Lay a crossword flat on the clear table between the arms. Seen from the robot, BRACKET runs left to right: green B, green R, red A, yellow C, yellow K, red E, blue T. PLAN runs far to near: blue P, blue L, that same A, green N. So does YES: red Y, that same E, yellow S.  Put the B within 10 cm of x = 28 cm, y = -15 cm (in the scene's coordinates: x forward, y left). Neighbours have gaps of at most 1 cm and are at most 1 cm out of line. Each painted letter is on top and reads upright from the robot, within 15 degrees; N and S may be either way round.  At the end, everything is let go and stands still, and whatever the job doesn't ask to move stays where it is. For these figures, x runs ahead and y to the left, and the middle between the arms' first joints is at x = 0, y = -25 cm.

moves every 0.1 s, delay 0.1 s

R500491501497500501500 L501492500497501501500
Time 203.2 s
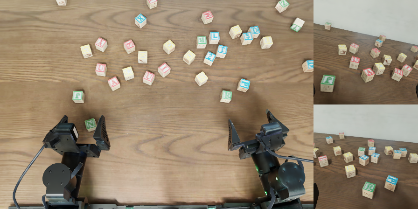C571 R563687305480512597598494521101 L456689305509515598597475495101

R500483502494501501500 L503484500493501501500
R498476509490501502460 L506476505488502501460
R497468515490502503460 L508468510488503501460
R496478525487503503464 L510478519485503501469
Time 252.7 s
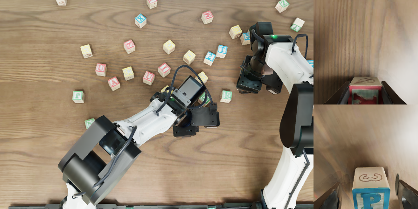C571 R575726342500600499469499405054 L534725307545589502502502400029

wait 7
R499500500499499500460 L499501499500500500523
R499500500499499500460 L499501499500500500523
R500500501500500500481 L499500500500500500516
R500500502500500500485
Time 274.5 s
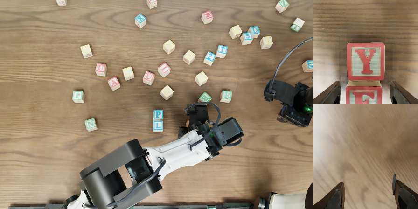C571 R592702312492599509546496589048 L531727301498594535600501501049

R485493542504496506500 L499478500501499496500
R486494536504497505500 L500478500501500496500
R485496536503497506500 L501467500503500494500
R482496541504497506500 L501461500504500492500
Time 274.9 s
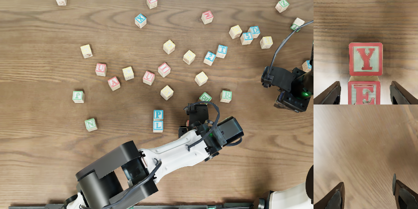C571 R591701321490599510543495590048 L531724301500593536600500501049

R479497549505496507500 L494462509502496493500
R477498549504496507500 L488467518500492495500
R478499544504496507500 L481477527497491498500
R478500539503496506500 L479480535497491497500
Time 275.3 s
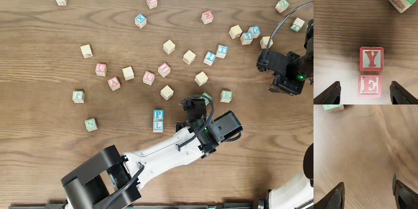C571 R587700334487598514540493591048 L528715303501593536600497505049

R478501535503496506500 L478482536496492497500
R477502535503497506500 L476484533495493498500
R477504533502497507500 L476487531495494498500
R476504532502497507500 L476490530495495498500
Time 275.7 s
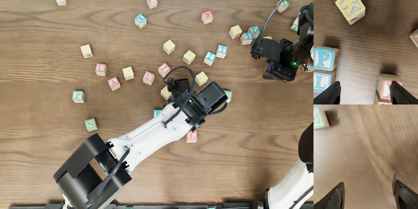C571 R584700344484597516537491593048 L519711314498595532599496517049

R476505532502496507500 L473494529495495499500
R474505531502496506500 L471496528494495499500
R474506530502496506500 L470498526494495499500
R473507529502496507500 L469498525494495498500
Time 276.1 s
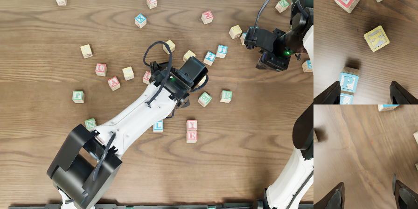C571 R580700353481597517534490593048 L509708324497596527597496525049

R473508529502496507500 L468498524494495498500
R472509528502497507500 L467498523494494498500
R471510527502496507500 L467499522494494497500
R470510525502496507500 L466500520495495497500
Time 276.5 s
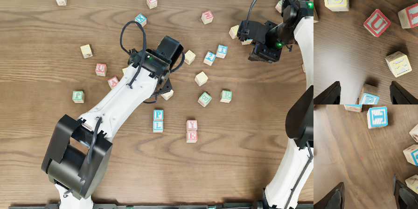C571 R575702360477596519531489594048 L496708332496598521594497533049

R470511525501496507500 L465501519495495496500
R469511524501496507500 L464501517495495496500
R469511523501496507500 L463502516495495496500
R469510521501496507500 L465502515495495496500
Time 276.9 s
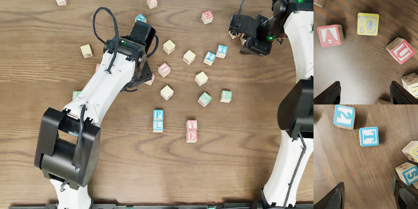C571 R569704367474595519529488595048 L483708338497599517591496541049

R474508516501497506500 L477502510496497496500
R476510514501497506500 L482504508497496496500
R477510513501497505500 L484506506497496496500
R477511513501497505500 L482507506497495496500
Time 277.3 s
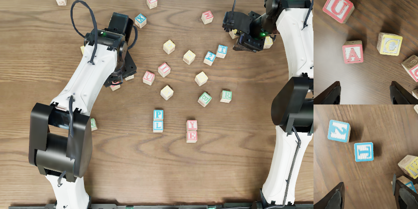C571 R565706371471594520527488596048 L473709341499599514588495547049

R478511511500497505500 L484506506498495497500
R481513509500498505500 L492508504497497498500
R484515507499498505500 L498510502497499498500
R485516505498498504500 L501511502497500499500
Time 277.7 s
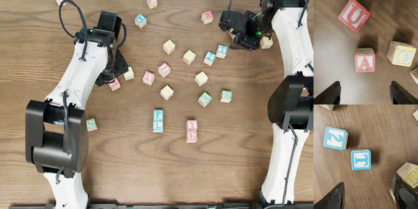C571 R563708372470593520525488596048 L469711342499599511586495551049

R485519505498498504500 L500510502497500499500
R486518505498498504500 L500510503
R486516505498499504500 L500511503497499499500
R486515505499498504500 L500509503
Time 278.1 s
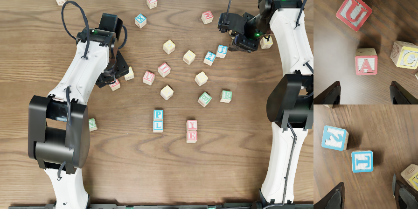C571 R563711372470594518525490596048 L469714341499600508586497551049

R486512505499498504500 L500506503
R486509506500498504500 L500503504
R486508506500498504500 L500501504
R486507505500498504500 L500502504
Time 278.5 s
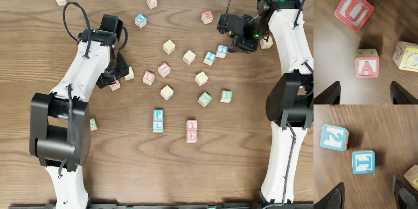C571 R563713372470594516526491596048 L469716341499600506586498551049

R486507505500498504500 L500502504
R485507505500498504500 L500501504
R487506503500499503500 L499501503
R491503502 L499500502
